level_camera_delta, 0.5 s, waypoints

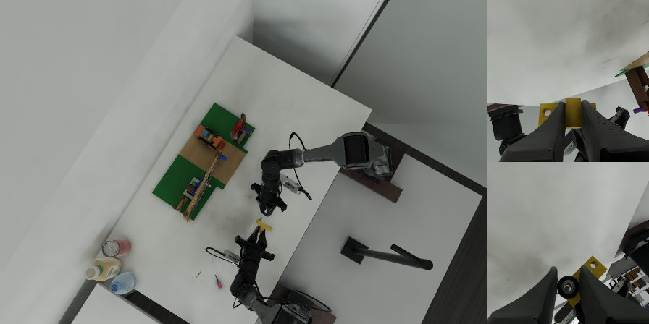R 80 1366 60, -5 75 -66, 70 -45 -56, 19. L 58 1376 -9, 26 53 80, -83 -29 47, 14. Camera 1440, 0 99 17, 100 0 0

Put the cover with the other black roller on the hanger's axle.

R494502494500499500498 L499500499500500500486
